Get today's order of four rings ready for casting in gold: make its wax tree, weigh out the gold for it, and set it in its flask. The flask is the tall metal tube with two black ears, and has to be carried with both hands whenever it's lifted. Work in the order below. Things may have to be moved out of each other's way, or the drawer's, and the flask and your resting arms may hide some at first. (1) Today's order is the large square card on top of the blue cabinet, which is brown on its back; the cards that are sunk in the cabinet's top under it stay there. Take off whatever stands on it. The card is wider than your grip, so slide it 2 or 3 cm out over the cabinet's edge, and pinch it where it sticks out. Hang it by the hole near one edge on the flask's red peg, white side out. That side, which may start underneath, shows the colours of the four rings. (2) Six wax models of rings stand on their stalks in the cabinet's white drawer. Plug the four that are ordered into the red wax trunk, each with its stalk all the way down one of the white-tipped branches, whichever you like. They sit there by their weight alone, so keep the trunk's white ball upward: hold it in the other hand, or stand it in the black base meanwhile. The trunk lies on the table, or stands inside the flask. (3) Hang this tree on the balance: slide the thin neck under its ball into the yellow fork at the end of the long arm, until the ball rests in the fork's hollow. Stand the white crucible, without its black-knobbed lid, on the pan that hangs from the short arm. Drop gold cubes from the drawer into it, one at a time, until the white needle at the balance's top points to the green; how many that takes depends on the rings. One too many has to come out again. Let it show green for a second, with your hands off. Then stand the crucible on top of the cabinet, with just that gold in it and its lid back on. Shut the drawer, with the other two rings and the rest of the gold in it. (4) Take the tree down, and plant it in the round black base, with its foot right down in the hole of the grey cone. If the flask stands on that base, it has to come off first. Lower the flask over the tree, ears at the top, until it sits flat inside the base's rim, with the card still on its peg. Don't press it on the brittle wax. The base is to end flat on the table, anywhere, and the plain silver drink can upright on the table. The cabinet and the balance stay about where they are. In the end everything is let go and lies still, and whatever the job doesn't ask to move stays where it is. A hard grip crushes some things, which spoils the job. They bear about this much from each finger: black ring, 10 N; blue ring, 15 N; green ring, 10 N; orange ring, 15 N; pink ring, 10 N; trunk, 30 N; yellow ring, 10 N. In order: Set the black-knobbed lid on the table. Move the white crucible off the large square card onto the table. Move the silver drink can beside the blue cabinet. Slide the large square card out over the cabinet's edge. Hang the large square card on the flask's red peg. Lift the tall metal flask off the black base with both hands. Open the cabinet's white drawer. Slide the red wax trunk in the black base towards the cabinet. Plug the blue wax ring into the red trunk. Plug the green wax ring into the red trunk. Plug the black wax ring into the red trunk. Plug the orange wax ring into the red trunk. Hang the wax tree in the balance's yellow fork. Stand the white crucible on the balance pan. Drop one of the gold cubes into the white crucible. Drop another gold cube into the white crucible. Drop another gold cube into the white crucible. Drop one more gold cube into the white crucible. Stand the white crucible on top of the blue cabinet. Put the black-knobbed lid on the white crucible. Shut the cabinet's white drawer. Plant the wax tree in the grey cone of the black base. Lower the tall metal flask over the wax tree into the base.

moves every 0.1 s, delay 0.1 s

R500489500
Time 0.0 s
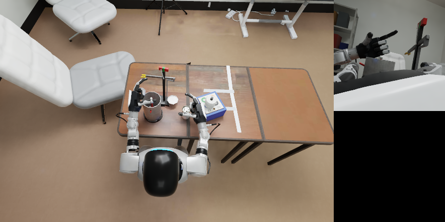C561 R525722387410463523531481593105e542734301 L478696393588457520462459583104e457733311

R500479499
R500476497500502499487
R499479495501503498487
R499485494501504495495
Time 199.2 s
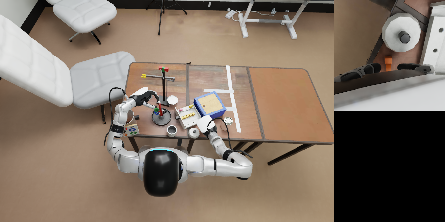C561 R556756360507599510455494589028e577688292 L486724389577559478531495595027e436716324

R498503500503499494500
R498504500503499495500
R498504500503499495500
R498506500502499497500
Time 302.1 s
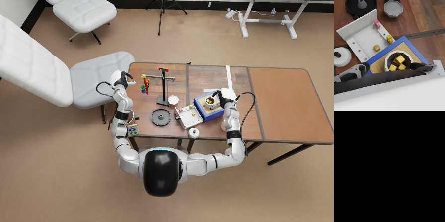C561 R567725393444580521524491597072e575696307 L451709420562564545445495583022e442704337

R488493487508495501500
R486494486508495501491
R485491487510495501491
R486493486509496502500
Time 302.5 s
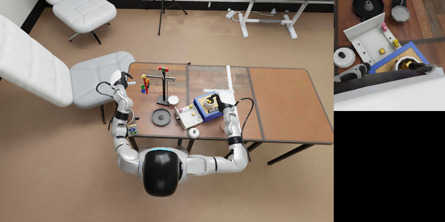C561 R563725388442578524519484597065e577696300 L451709420562564545445495583022e442704337

R485492486509496502500
R486494486508497502489
R485494486508497501489
R487497486507498501500
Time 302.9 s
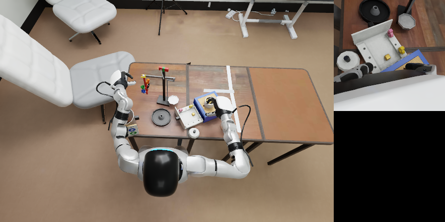C561 R558725382440575528515477596054e577694293 L451709420562564545445495583023e442704337

R487498486506498501500
R488504484503500503485
R487507483502501503484
R487514480500505505495e497510481
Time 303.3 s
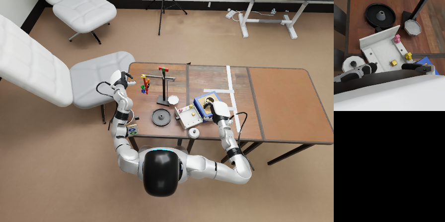C561 R553727376438572530514473595039e577694287 L451709420562564545445495583023e442704337

R488521477497507505500e495513480
R490523476495509506500
R491525476494510505500
R492525478493511506500
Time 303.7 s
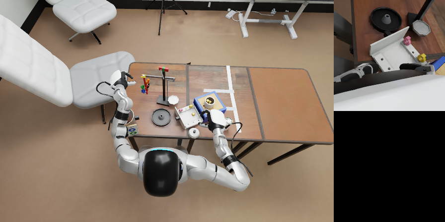C561 R549734368434568533525478594035e575698281 L451709420562564545445495583023e442704337

R492528477491511507500
R495521483492507505500
R496520485492507505500
R497519485492507506500
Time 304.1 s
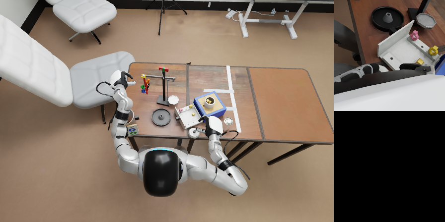C561 R547740363434565536537486592035e574701278 L451709420562564545445495583023e442704337

R496522486493507506500
R496521489494505504500
R496519491495503503500
R497517493496501501500
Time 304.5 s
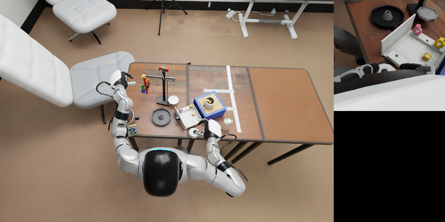C561 R546745361432563538544493590035e572704277 L451709420562564545445495583023e442704337

R498516495497501500500
R498514497
R497514496
R498515496
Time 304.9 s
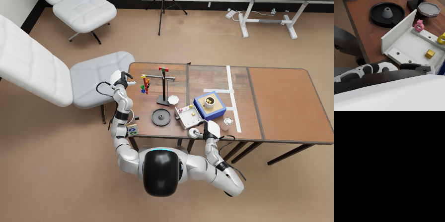C561 R545748361432563538545495589035e572706278 L451709420562564545445495583023e442704337

R497513496
R498510495
R497507495
R497505495
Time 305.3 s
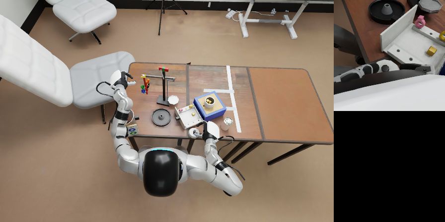C561 R545751361433563538546495589035e572707278 L451709420562564545445495583023e442704337

R497505495
R498505495
R498505495
R498503496
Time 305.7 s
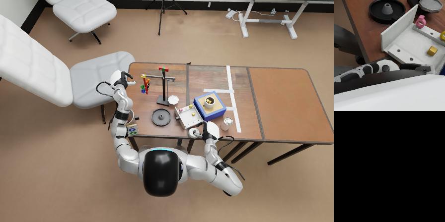C561 R545751361433564538546495589035e571708278 L451709420562564545445495583023e442704337

R498502497
R499501498
hold
hold
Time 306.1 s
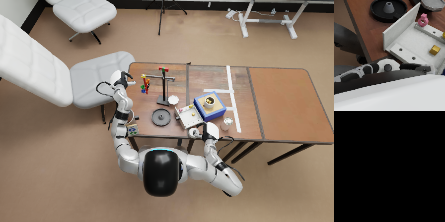C561 R545752360433564537545496589035e571708278 L451709420562564545445495583023e442704337

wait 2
R498504500
R497509501
R496513501
R497513501500499500500
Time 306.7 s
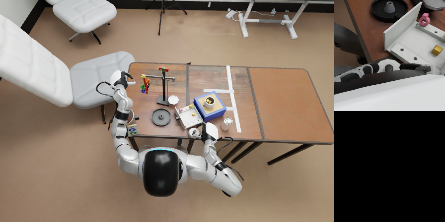C561 R544753360432564537545496589035e571709278 L451709420562564545445495583023e442704337

R498509500
R500504500
R499502501
R497503502
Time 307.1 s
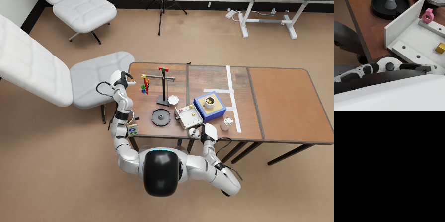C561 R543756360432564536544497590035e570710278 L451709420562564545445495583023e442704337

R498503501
R500502501
R501502500499500499472
R501502500499500499472
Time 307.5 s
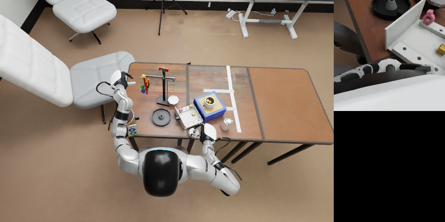C561 R542756360431563536544496590025e570711279 L451709420562564545445495583023e442704337

R501501500500500499493
hold
hold
hold
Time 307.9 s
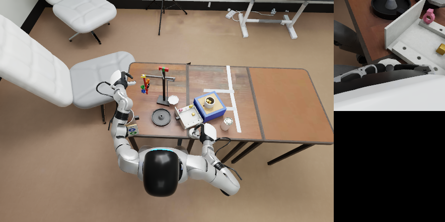C561 R542757360432564536544496590014e570711279 L451709420562564545445495583023e442704337

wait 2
R501491499
R501482498
R502474498500498500491
R503469499501495499491
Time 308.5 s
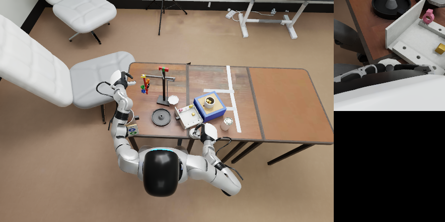C561 R543754359433565535544496590014e571708278 L451709420562564545445495583023e442704337

R505467503502492499491
R505466505502490500491
R505457514503488502491
R507453518501488504491
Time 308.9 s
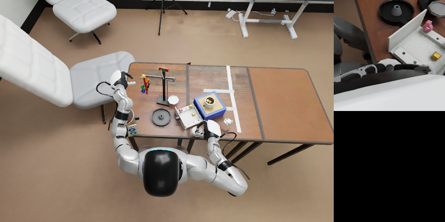C561 R545745359431567528534497594014e574700278 L451709420562564545445495583023e442704337

R508449525502488504491
R508454525501489504491
R513454532502489503491
R518457535501490503491
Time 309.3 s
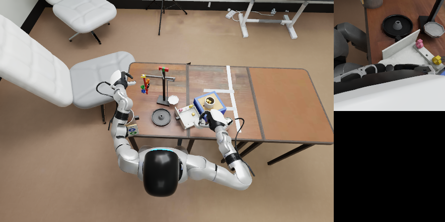C561 R547732365427566518521497598014e576694282 L451709420562564545445495583023e442704337

R522467535500494502491
R521476533499496503491
R517493520496499503491
R518498522497501502491
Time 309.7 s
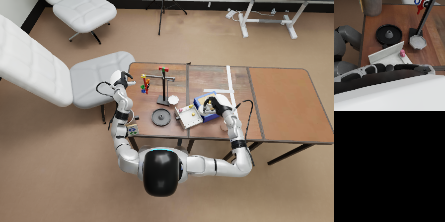C561 R553717380424564511509493599014e577691296 L451709420562564545445495583023e442704337

R520499526497502501491
R517496525
R520497525499503500491
R518498524500503501491
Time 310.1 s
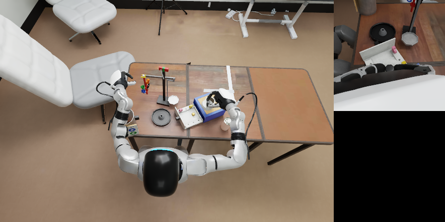C561 R558718388424565509510497599014e576695306 L451709420562564545445495583023e442704337

R514493525502503502491
R513497519500504502491
R510495517501503502491
R507495515501502502491
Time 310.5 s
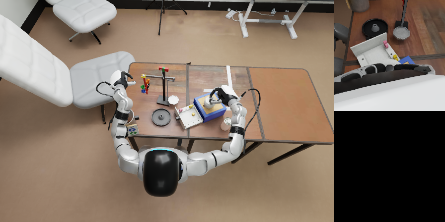C561 R563719395425565511513498599014e573696314 L451709420562564545445495583023e442704337

R505497511
R504498508502502502491
R500498506502501502491
R498495506503500502491
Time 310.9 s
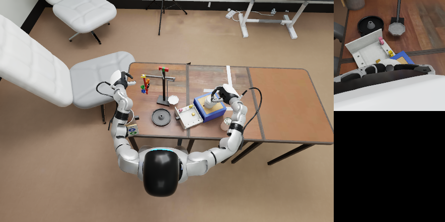C561 R566721398425565512515500599014e571696319 L451709420562564545445495583023e442704337

R498496505503500502491
R497496505504499502491
R496495505504499502491
R496494504503500503491
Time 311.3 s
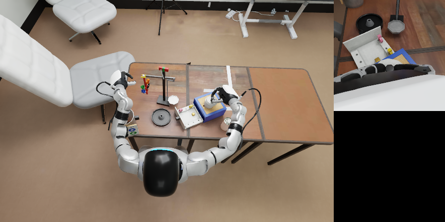C561 R566723399426566512516499599014e570697319 L451709420562564545445495583023e442704337

R497493503503500503491
R496493503502500503491
R497493502502500503491
R497494502502500503491
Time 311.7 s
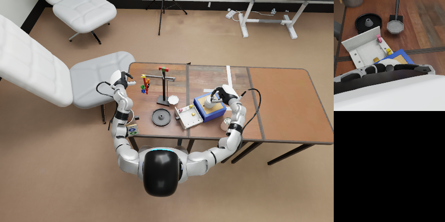C561 R566723399426566513516498599014e570697319 L451709420562564545445495583023e442704337

R497493502502500503491
R497493502501500503491
R497494502
R498495501
R499495501
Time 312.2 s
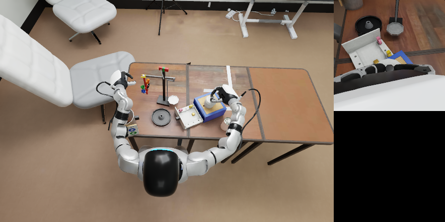C561 R565723399424564513516498599014e570697320 L451709420562564545445495583023e442704337

R500496501
R500498501
hold
hold
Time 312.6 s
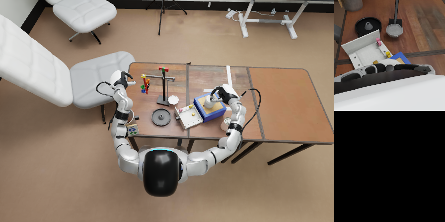C561 R565722400424563514516498599014e570697320 L451709420562564545445495583023e442704337

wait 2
R500501500501500499491
R499502500
R498502500502499498491
R499502501501500498491
R500503500
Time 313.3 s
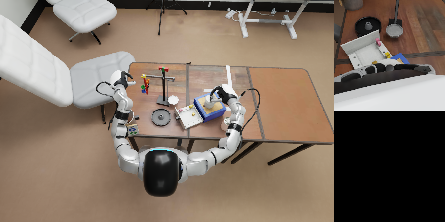C561 R564722400424564514515496599014e570698319 L451709420562564545445495583023e442704337

R501503500
R502505500
R503506500
R502507499
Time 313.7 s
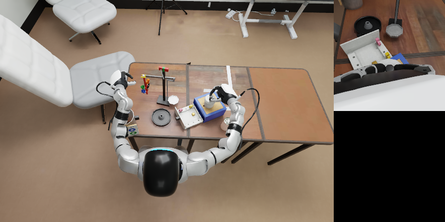C561 R564722400425565514515495599014e570698319 L451709420562564545445495583023e442704337

R501508499
R500508499
R501507500
R501507500
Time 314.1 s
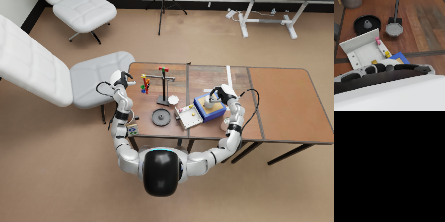C561 R564723400425565515515495599014e570698319 L451709420562564545445495583023e442704337

R501507500
R501505499
R501504499
R500503500
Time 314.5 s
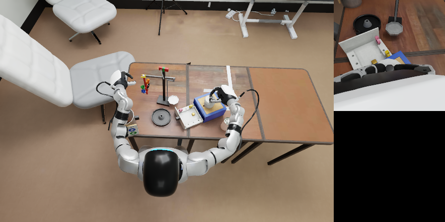C561 R564724400425565514515495599014e570699319 L451709420562564545445495583023e442704337

R501503500
R501503499
R501502499
R500502499
R500502499
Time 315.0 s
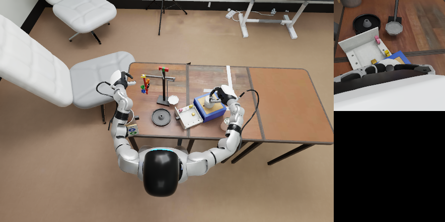C561 R564725400425565515515495599014e570699319 L451709420562564545445495583023e442704337

R500502499
hold
R501502499
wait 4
R501501500500500500524
R500500500500500500524
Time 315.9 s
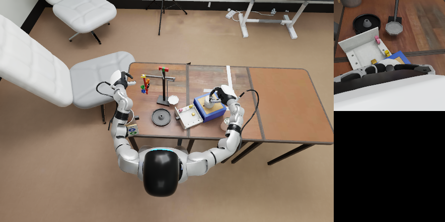C561 R564725400425565515515495599014e570699319 L451709420562564545445495583023e442704337

R502490500500500500513
R502477500501499500506
R501472497
R499471495503499501500
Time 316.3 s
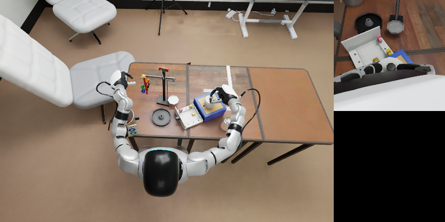C561 R566723399426566513515497599026e570697319 L451709420562564545445495583023e442704337

R491472496505498501500
R483475497507495501500
R477481497508493499500
R475482498509492498500
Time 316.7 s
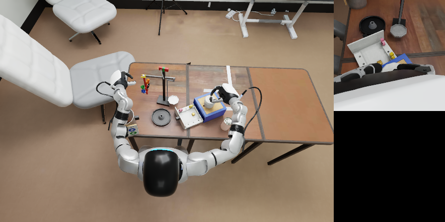C561 R563718396427567512512496599026e572696316 L451709420562564545445495583023e442704337

R474484499510493496500
R475486499510493495500
R474490498510493492500
R476493499510494489500
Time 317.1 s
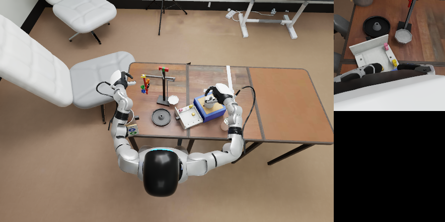C561 R555717395430571509502489599026e574697313 L451709420562564545445495583023e442704337

R477497498509495486500
R476501497508495484500
R477503496507495484500
R479503496508495483500
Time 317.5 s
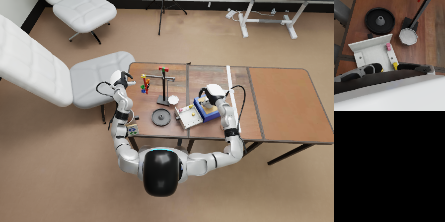C561 R547719393442581509492484598026e574697311 L451709420562564545445495583023e442704337

R480505496507495483500
R481505496507495483500
R480508495507495483500
R477508494507494482500
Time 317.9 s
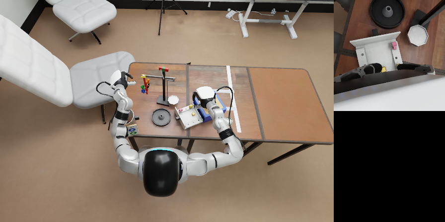C561 R539724390459591508482483597026e574697311 L451709420562564545445495583023e442704337

R474510493507494481500
R472513491506493479500
R471515490506493478500
R471515490507494478500
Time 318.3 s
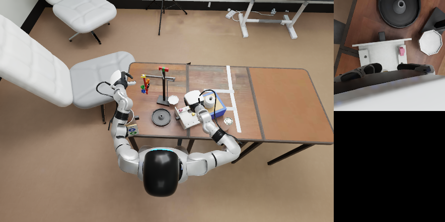C561 R529731385480598507469487594026e572699315 L451709420562564545445495583023e442704337

R474515489506495478500
R476512491507496480500
R488504497506499487500
R488502497506499490500
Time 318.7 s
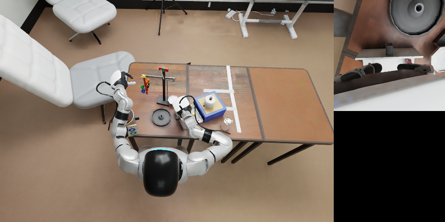C561 R520739380504600507460495592026e566703323 L451709420562564545445495583023e442704337

R489502498506500490500
R487498500507498493500
R494500503506500494500
R495501503505500496500
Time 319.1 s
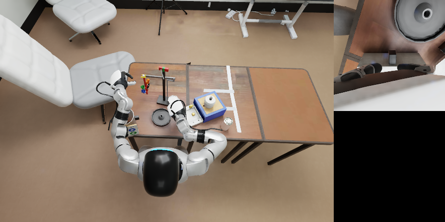C561 R517742378515598509459498591026e561705327 L451709420562564545445495583023e442704337

R493500504505499497500
R496499505505499499500
R497500506505499500500
R496501506504499501500
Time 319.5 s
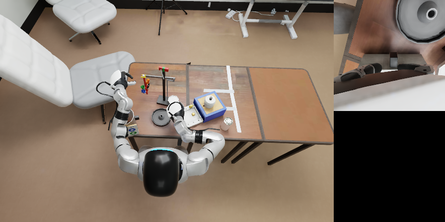C561 R517745377519598509459500591026e559707327 L451709420562564545445495583023e442704337

R496500507505499501500
R496500506505499501500
R495499505505499501500
R495495506505499501500
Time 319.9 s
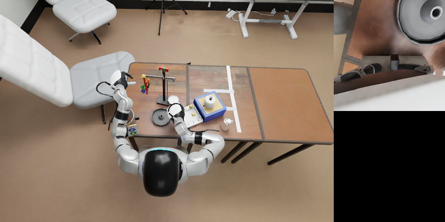C561 R517748377520598509460500592026e559709327 L451709420562564545445495583023e442704337

R494493506504498501500
R494492505504498502500
R494493505504498502500
R495492505504499502500
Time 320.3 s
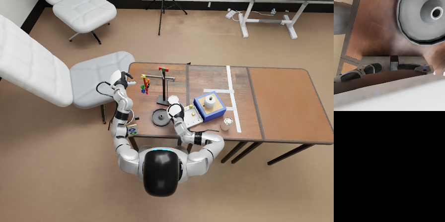C561 R517749378520598509459499591026e559709326 L451709420562564545445495583023e442704337

R495492505504499502500
R496493504503499501500
R497494503503499501500
R498496502
